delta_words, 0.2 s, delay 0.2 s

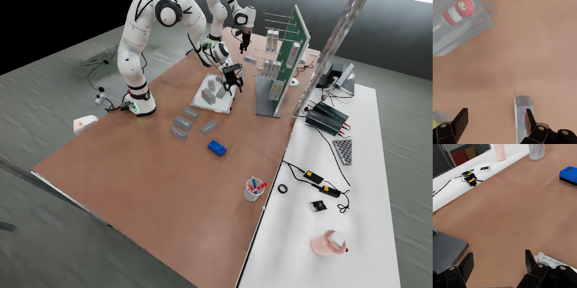R 182 744 1012, 36 61 -71, -93 17 -33, 72. L 306 772 1706, 0 100 1, 57 -1 82, 76. Camera 876, 4 80 60, 100 -6 0

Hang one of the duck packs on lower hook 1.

R left 50 down 5 near 64 tipaway 8 cw 20 tipright 2 close 1 L right 0 open 1
